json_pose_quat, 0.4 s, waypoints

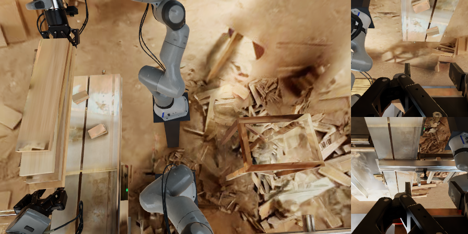R 374 -271 581, -1 67 -74, -100 -2 0, 56. L 364 250 584, 2 -69 -73, 100 2 0, 56. Camera -33 322 1355, -2 -35 -94, -100 7 0
{"right": {"position": [0.374, -0.271, 0.581], "rotation": [0.252, -0.664, 0.654, 0.260], "gripper": 0.056}, "left": {"position": [0.364, 0.250, 0.584], "rotation": [0.266, 0.649, 0.665, -0.258], "gripper": 0.056}}

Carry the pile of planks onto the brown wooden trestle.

{"right": {"position": [0.305, -0.250, 0.675], "rotation": [0.264, -0.658, 0.651, 0.271]}, "left": {"position": [0.298, 0.251, 0.675], "rotation": [0.267, 0.650, 0.659, -0.267]}}
